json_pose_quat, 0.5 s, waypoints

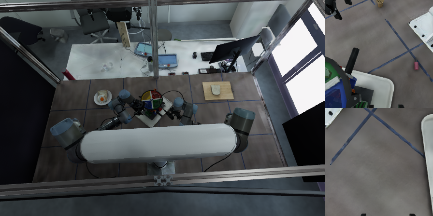R 383 -166 202, 1 1 -100, 78 63 1, 62. L 408 134 281, -14 -38 -91, -88 47 -6, 35. Camera -192 -6 1651, 42 -3 -91, -7 -100 0
{"right": {"position": [0.383, -0.166, 0.202], "rotation": [0.000, 0.431, 0.903, 0.007], "gripper": 0.062}, "left": {"position": [0.408, 0.134, 0.281], "rotation": [0.161, 0.499, -0.841, 0.132], "gripper": 0.035}}

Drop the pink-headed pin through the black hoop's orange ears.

{"right": {"position": [0.360, -0.183, 0.185], "rotation": [0.001, 0.350, 0.937, 0.006]}, "left": {"position": [0.382, 0.130, 0.252], "rotation": [0.191, 0.489, -0.839, 0.142]}}
